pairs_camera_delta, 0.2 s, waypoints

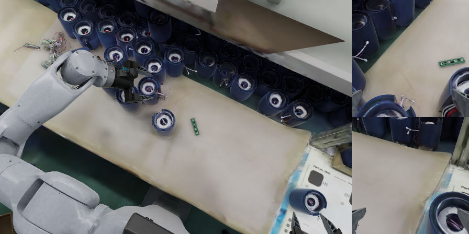R 410 308 765, 4 -62 78, 100 7 0, 82. L -95 -107 871, 73 10 67, 8 97 -23, 83. Camera 1008, 0 -25 -97

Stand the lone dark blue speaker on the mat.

L: position x=-11 y=+4 z=+6 rotation rx=+0.6 ry=-4.9 rz=+7.4
